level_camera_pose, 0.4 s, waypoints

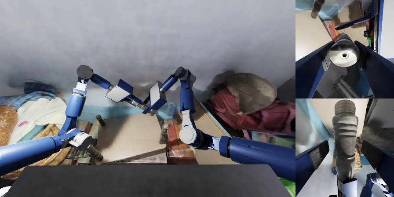R -23 503 417, -57 82 -2, 1 -1 -100, 72. L -69 456 415, 72 69 1, 68 -70 -24, 39. Base. Camera 889, -1 71 70, 100 1 0
R494626354443582498501499400072 L483614354572569501568430476039 B500500500

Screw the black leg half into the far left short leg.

R498620354443582498502499400073 L475610354570572500571431483000
